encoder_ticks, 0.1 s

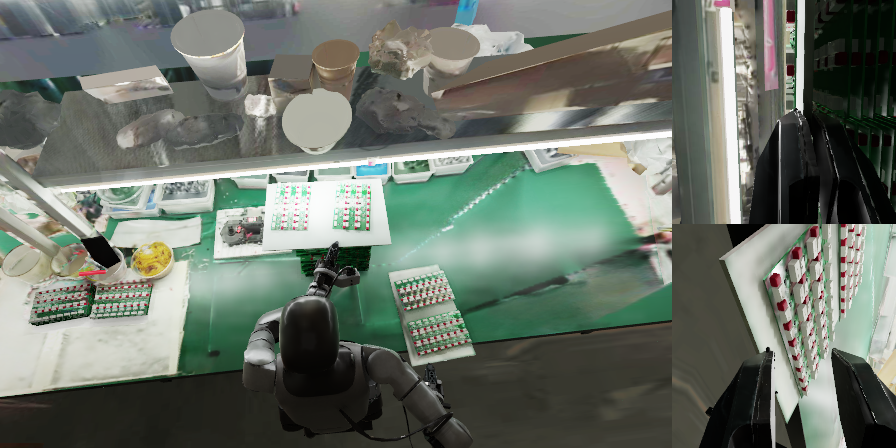R joints 69 -47 15 -11 -40 3 -51, 9 -297 55, 84 -21 -50, 48 -12 87, 26. L joints -56 11 -61 -25 99 58 -66, 322 -62 278, 92 -38 -8, -8 1 -100, 4. Camera -151 -37 1191, 51 -3 -86, -9 -100 -2
2835,1512,2223,1925,1591,2085,1462,26,1407,2168,1356,1761,3176,2708,1298,4

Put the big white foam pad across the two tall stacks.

2835,1512,2223,1925,1591,2085,1462,26,1406,2104,1325,1860,3189,2722,1366,0
